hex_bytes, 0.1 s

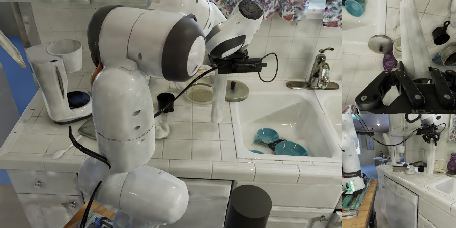R 188 610 1060, -7 82 57, -99 0 -11, 43. Camera 1095, 0 62 78, 100 0 0

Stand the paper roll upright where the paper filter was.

8008207E88017FB7F6F83
